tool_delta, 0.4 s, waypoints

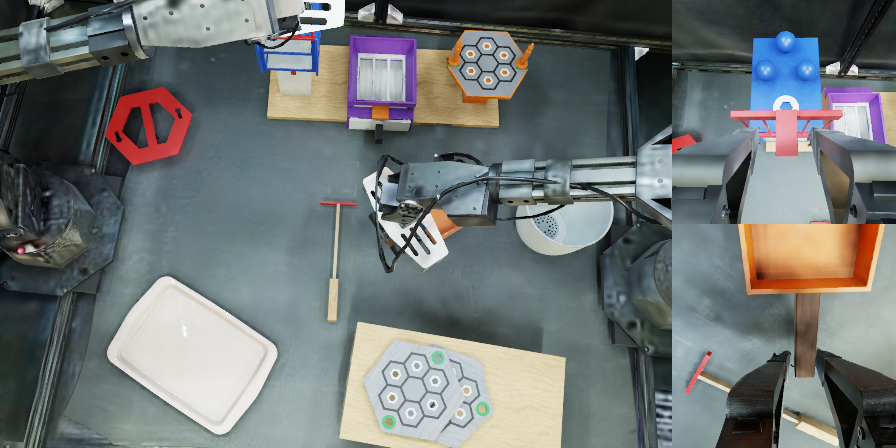R 98 885 246, 1 100 0, 54 0 -84, 15. L -59 598 450, 2 77 63, 100 1 -4, 34. Camera 916, 1 96 30, 100 -1 0

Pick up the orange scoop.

R514510496501499461485 L500500500500500500501
